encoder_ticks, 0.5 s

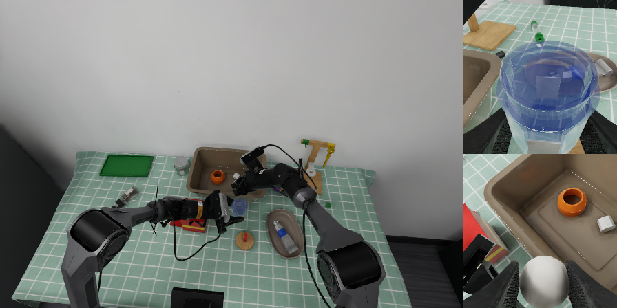R joints 21 103 -80 36 42 -45, 407 -52 179, 36 55 -76, 73 -67 -14, 38. L joints -28 112 -58 74 -46 -42, 333 -56 117, 23 -88 -41, -97 -24 -2, 49. Camera -58 -51 872, 65 4 -76, 7 -100 1
2292,3222,1135,2456,2520,1534,38,1728,3318,1388,2887,1521,1566,49

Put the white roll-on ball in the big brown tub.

2282,3532,880,2475,2513,1678,36,1937,3331,1335,2919,1449,1583,7
